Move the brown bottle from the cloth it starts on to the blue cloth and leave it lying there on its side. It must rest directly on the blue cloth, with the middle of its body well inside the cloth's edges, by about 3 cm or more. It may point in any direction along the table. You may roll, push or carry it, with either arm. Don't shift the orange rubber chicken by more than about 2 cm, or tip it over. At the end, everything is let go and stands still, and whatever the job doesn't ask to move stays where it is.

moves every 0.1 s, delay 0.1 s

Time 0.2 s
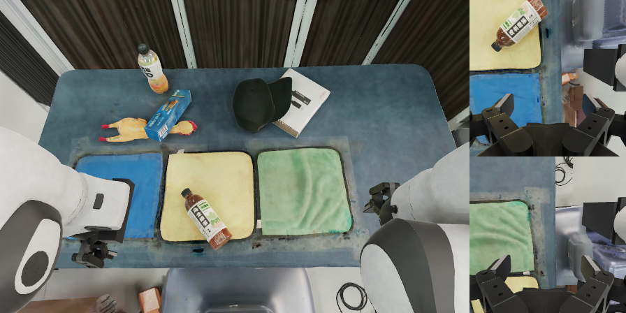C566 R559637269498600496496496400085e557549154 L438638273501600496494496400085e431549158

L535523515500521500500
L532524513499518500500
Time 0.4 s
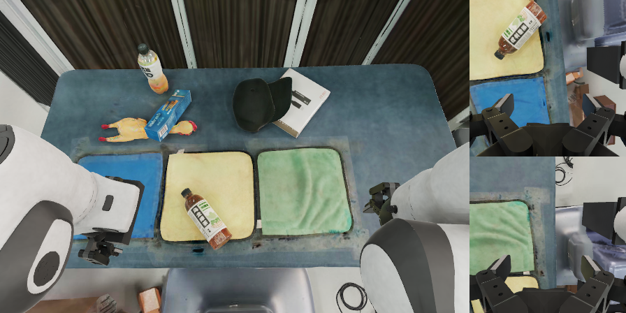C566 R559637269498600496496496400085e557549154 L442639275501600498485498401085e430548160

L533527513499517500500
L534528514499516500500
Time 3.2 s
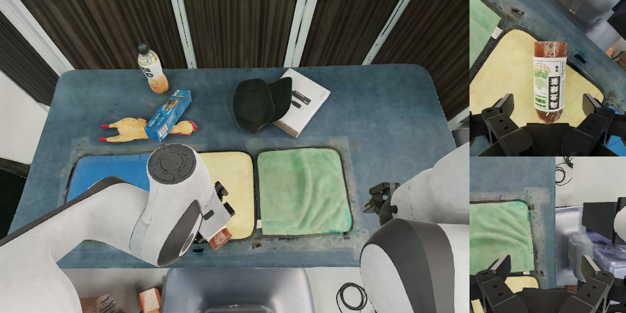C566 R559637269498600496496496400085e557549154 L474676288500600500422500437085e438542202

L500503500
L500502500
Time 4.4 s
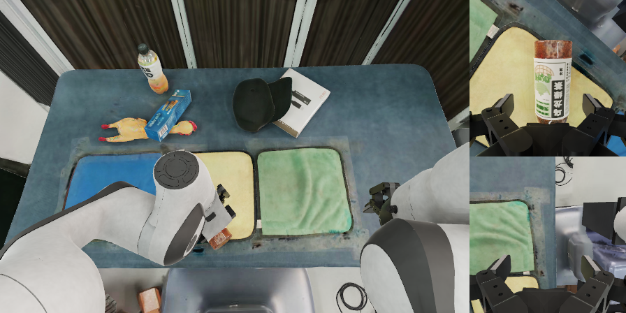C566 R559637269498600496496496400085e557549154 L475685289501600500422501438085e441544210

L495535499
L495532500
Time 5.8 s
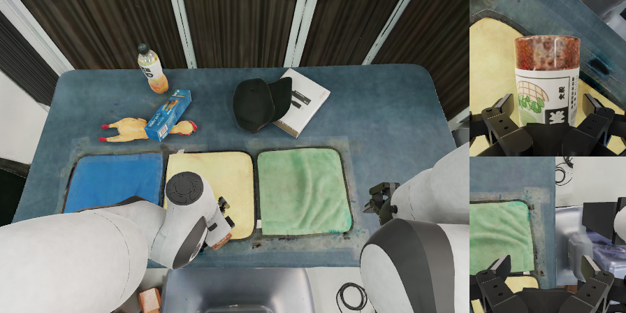C566 R559637269498600496496496400085e557549154 L474705288501600499421500438085e446551228

L499501502
L499500502
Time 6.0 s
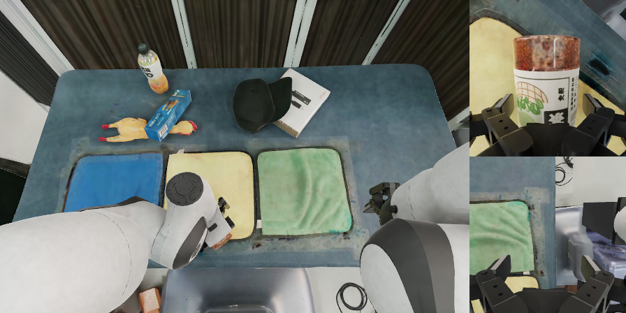C566 R559637269498600496496496400085e557549154 L474705288501600499421500438085e446551228

L499500502
L499501502
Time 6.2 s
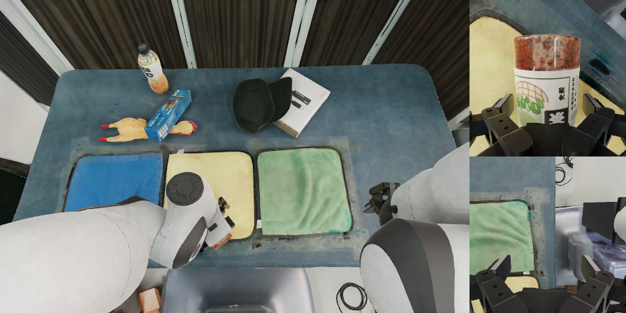C566 R559637269498600496496496400085e557549154 L473705288501600499421500438085e446551228

hold
hold
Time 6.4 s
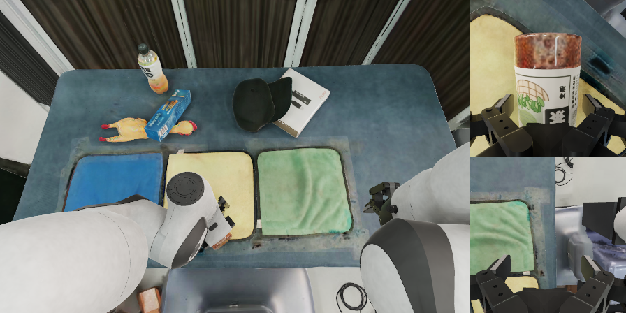C566 R559637269498600496496496400085e557549154 L473705288501600500422500438085e446551228

hold
hold
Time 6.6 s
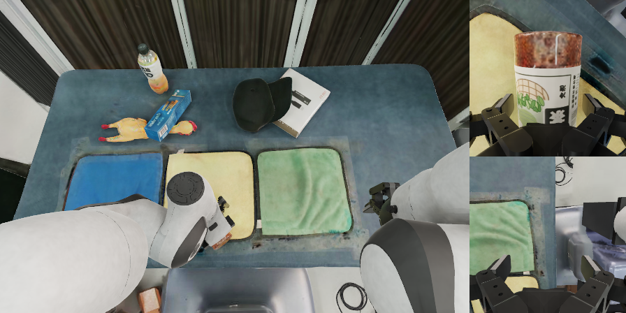C566 R559637269498600496496496400085e557549154 L473705288500600500422500437085e446551229

hold
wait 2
L500499499500500500460
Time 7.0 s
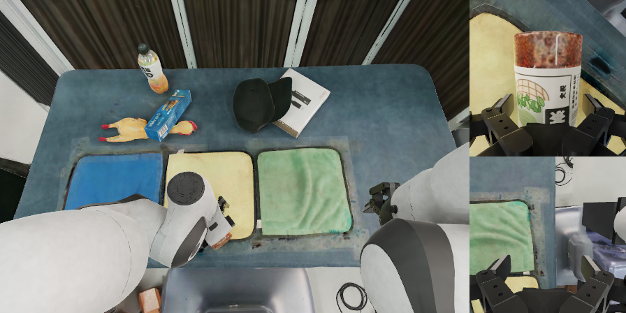C566 R559637269498600496496496400085e557549154 L473706288500600499422500437085e446551229

L500499499500500500460
L500499499500500500460
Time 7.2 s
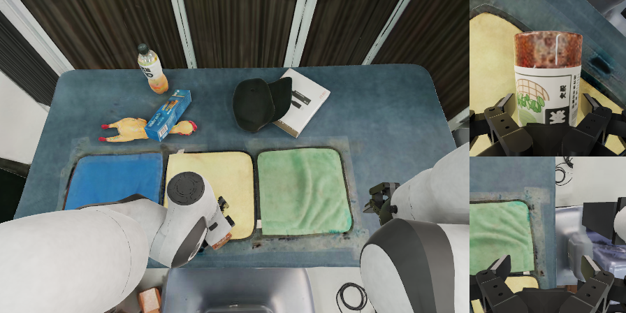C566 R559637269498600496496496400085e557549154 L473706288500600499422500437077e446551229

L500499499500500500460
L500499499500500500460
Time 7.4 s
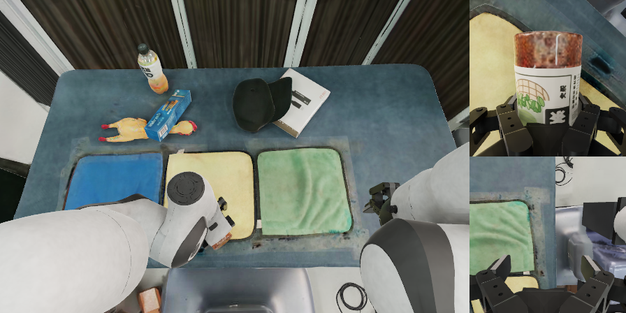C566 R559637269498600496496496400085e557549154 L473706288500600500422500437061e446551229

L500499499500500500460
L500499500500500500460
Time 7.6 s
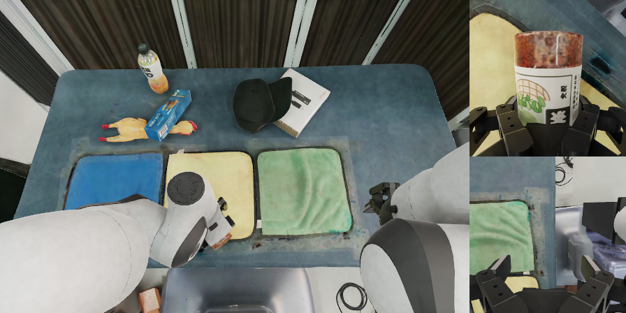C566 R559637269498600496496496400085e557549154 L473706288500600499422500437060e446551229

L500499500501500500460
hold
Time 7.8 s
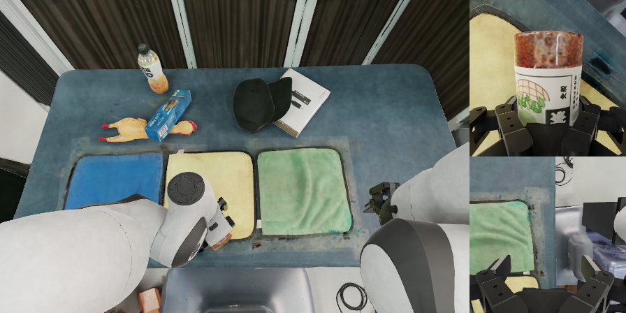C566 R559637269498600496496496400085e557549154 L473706288500600499422500437060e446551229

hold
hold
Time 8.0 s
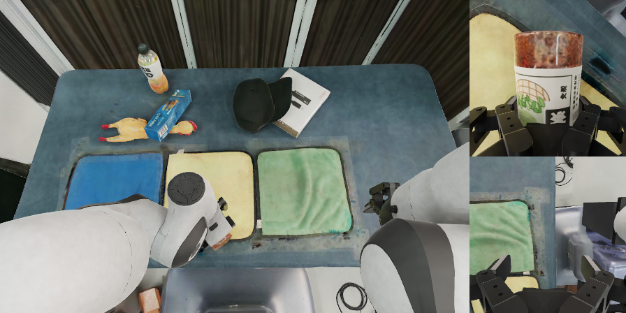C566 R559637269498600496496496400085e557549154 L473706288500600499422500437060e446551229

hold
L500490500
L500481500
L494466500
L488453499
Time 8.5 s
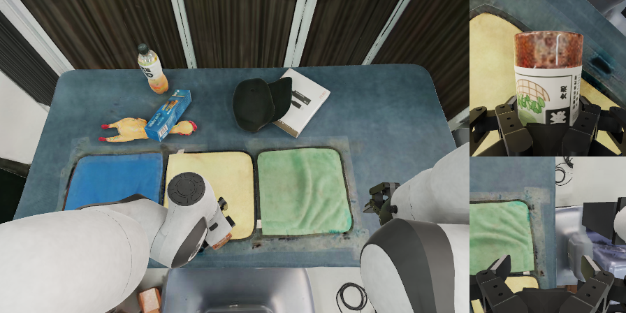C566 R559637269498600496496496400085e557549154 L473705289500600500422500437060e446551228

L474451499
L462454499
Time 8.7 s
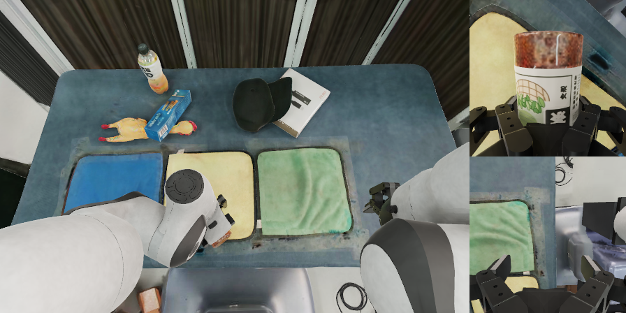C566 R559637269498600496496496400085e557549154 L473701290500600501422501437060e445549225

L455462499
L451472499
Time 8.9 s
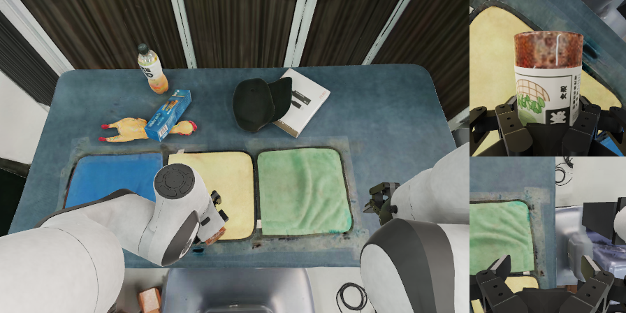C566 R559637269498600496496496400085e557549154 L468695291499600502422501437060e442546219

L450479500
L453483500497501499490
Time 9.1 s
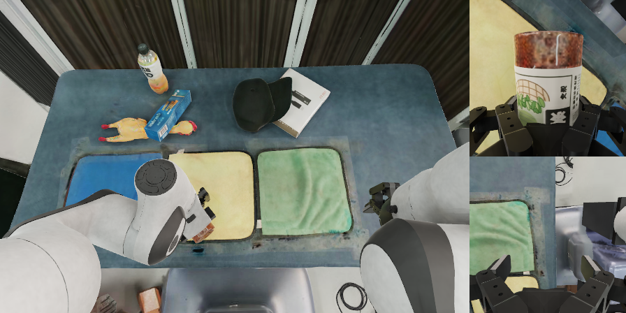C566 R559637269498600496496496400085e557549154 L460692292499600502423501437060e439545216

L454486502497502499490
L455487504498502498490
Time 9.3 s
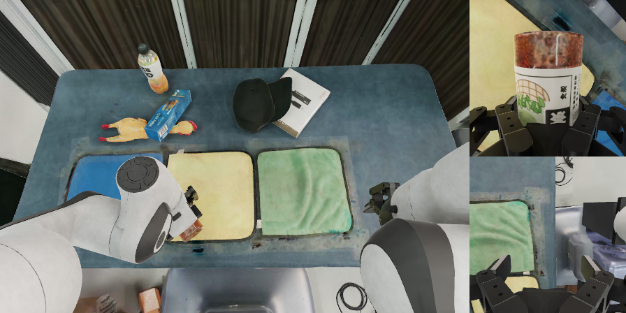C566 R559637269498600496496496400085e557549154 L453691292499600502423500437060e437545215

L457488505498502498490
L456489505498501498490
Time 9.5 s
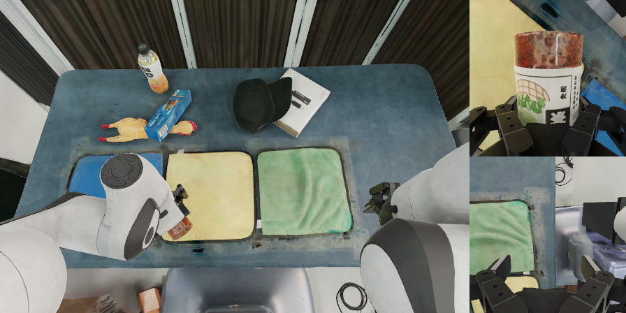C566 R559637269498600496496496400085e557549154 L446690293498600502422500437060e436544214

L455490507
L457491508498501498490
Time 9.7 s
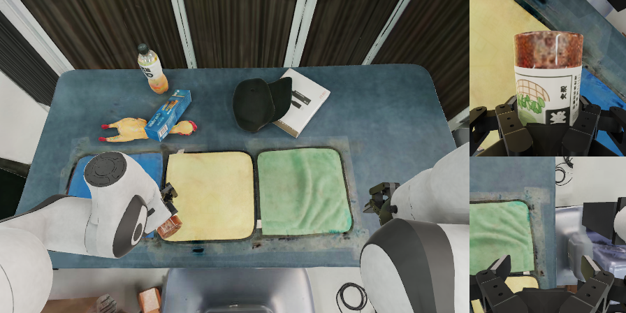C566 R559637269498600496496496400085e557549154 L439690294498600502423500437060e434544214

L457492510498501498490
L456494512498502498490
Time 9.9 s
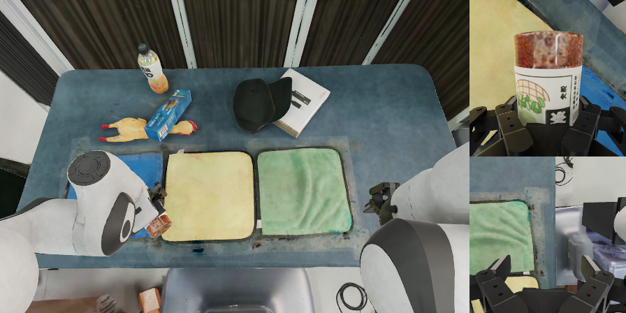C566 R559637269498600496496496400085e557549154 L432690295498600502423500437060e433544214

L458496513498502498490
L457502515497501498490
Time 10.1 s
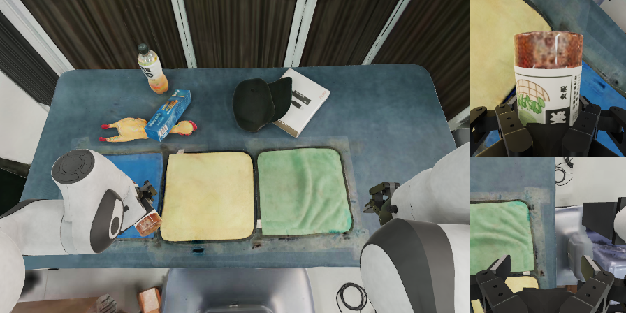C566 R559637269498600496496496400085e557549154 L423690296498600502422500437060e431545215

L457507516497501498490
L459510516497501497490
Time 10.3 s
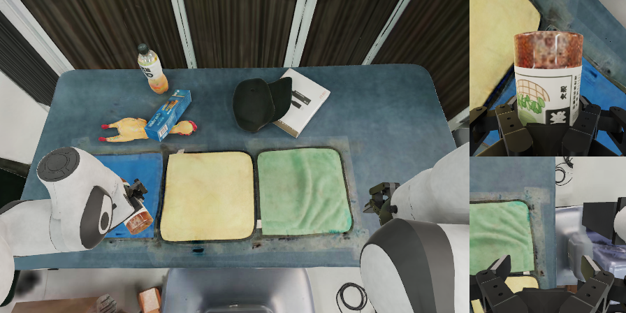C566 R559637269498600496496496400085e557549154 L418690297498600502423500437060e430545216

L465517515497502497490
L472520514498502497490
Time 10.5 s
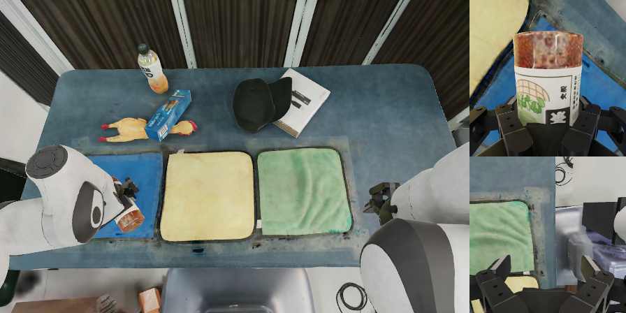C566 R559637269498600496496496400085e557549154 L412692298498600501423499437060e429546220

L478522513499502498490
L486522512
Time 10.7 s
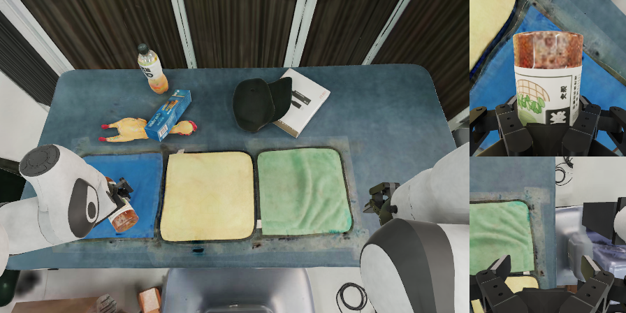C566 R559637269498600496496496400085e557549154 L408695299499600500423499437060e428548223

L492520511
L496516510
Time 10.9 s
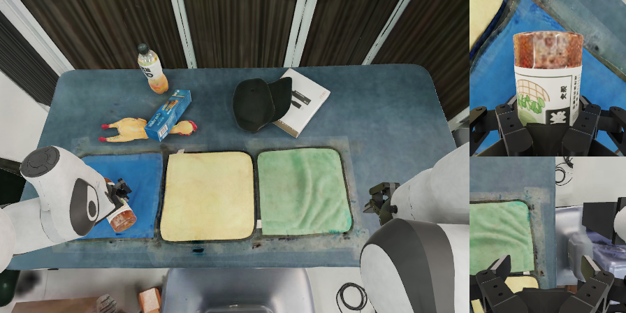C566 R559637269498600496496496400085e557549154 L405699299498600500422498437060e427550228

L498512510
L499509509
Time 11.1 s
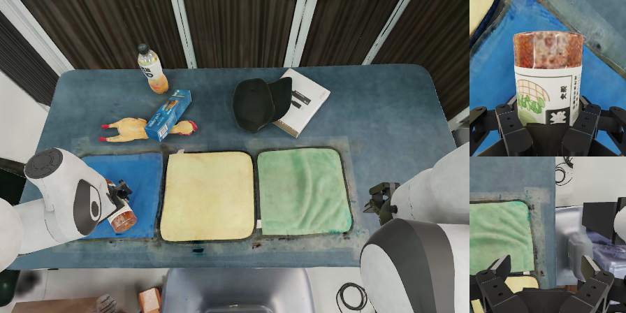C566 R559637269498600496496496400085e557549154 L405701300498600499422498437060e427551230

L500508509
L501507509
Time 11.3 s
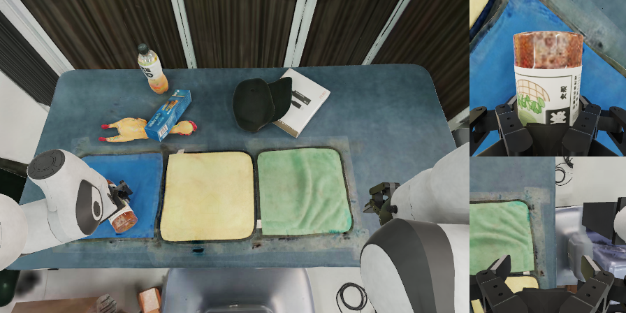C566 R559637269498600496496496400085e557549154 L404703300498600499422498437060e427552232

L501507508
L501507508
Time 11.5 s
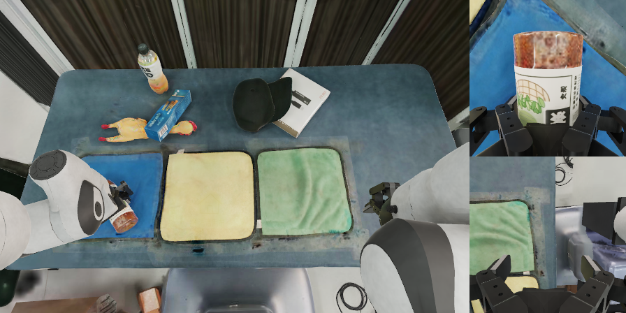C566 R559637269498600496496496400085e557549154 L404704300498600499422498437060e427552233

L501504508
L501502508
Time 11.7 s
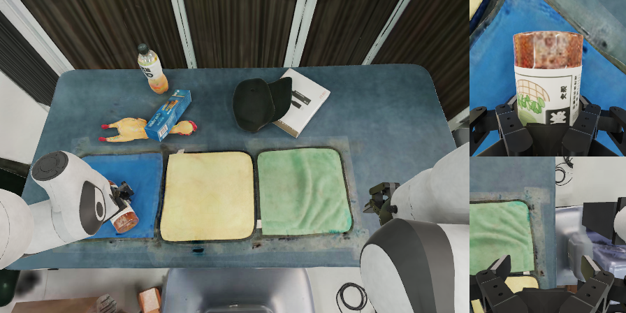C566 R559637269498600496496496400085e557549154 L404705300498600499422498437060e427553234

L501500508
L501499508
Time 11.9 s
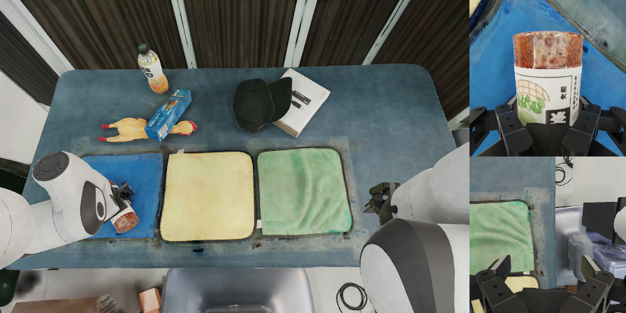C566 R559637269498600496496496400085e557549154 L404706300498600499422498437060e427553234

L501499507
L501499507
L500499506
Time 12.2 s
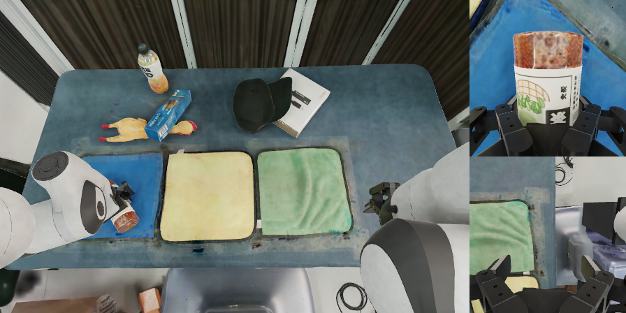C566 R559637269498600496496496400085e557549154 L405706301499600500422499437060e427553235

L500499504
hold
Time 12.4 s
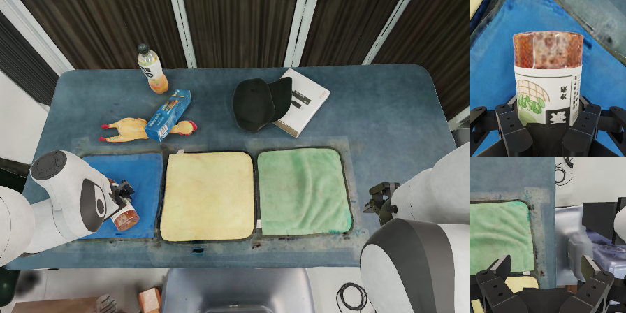C566 R559637269498600496496496400085e557549154 L404705302499600500422500438060e426554235

hold
L501500498
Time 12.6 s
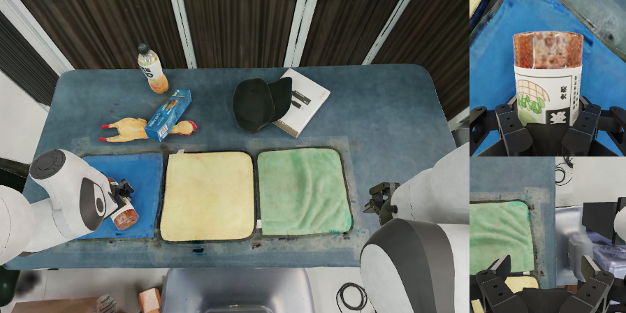C566 R559637269498600496496496400085e557549154 L404705302500600501422500438060e426554235

L501500498
L501500498
L501499498
L501499498
hold
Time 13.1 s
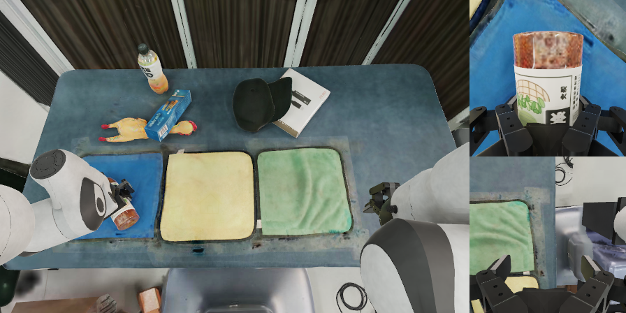C566 R559637269498600496496496400085e557549154 L404706302500600500422500438060e426554235

hold
hold
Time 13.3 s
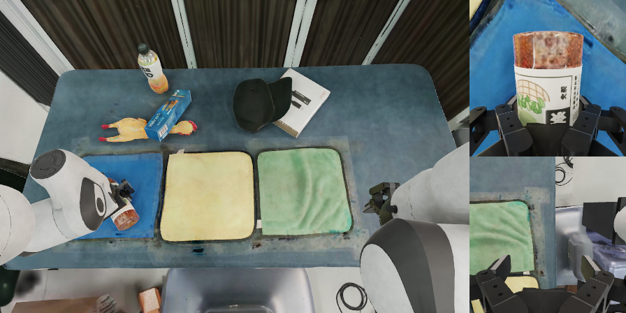C566 R559637269498600496496496400085e557549154 L405706302500600500422500438060e426554235

hold
L500498500500499500525
L500498500500499500525
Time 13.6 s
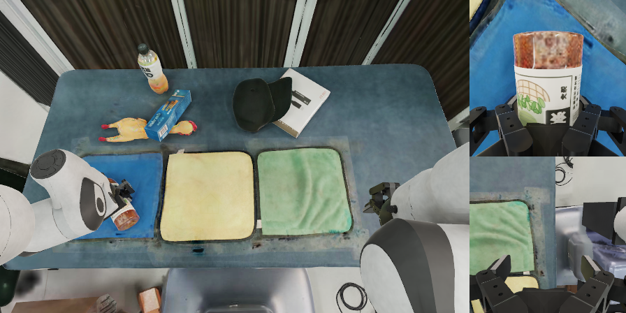C566 R559637269498600496496496400085e557549154 L405706302500600500422500438060e426554235

L500498500500499500525
L500500499499499500518
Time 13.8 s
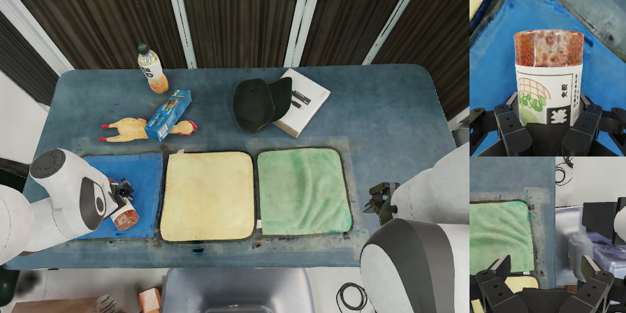C566 R559637269498600496496496400085e557549154 L405705303500600501422500438071e426554235

L500503496499499500510
L500505495
